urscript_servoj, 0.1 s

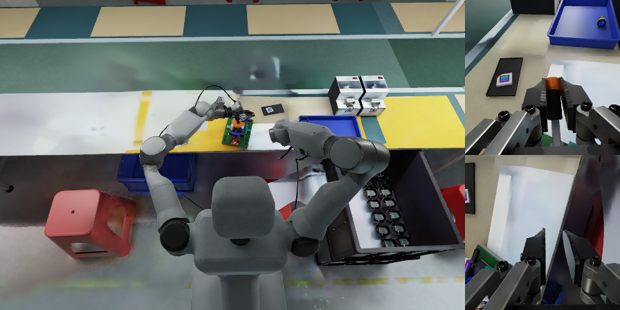R joints -87 -70 46 114 -121 26 28, 508 -241 172, 41 -15 -90, -90 -24 -37, 20. L joints 154 68 -106 -55 -81 3 43, 684 -102 147, 22 -87 -44, -97 -24 0, 12. Camera -160 26 1257, 47 -1 -88, -2 -100 0
servoj([-1.5163, -1.2223, 0.8077, 1.9947, -2.1181, 0.4595, 0.4972]) # right
rq_move(205) # right
servoj([2.6837, 1.1884, -1.8442, -0.9569, -1.4058, 0.0607, 0.7525]) # left
rq_move(224) # left

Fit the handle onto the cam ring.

servoj([2.6802, 1.1928, -1.8033, -0.9335, -1.4533, 0.0124, 0.7587]) # left
rq_move(255) # left
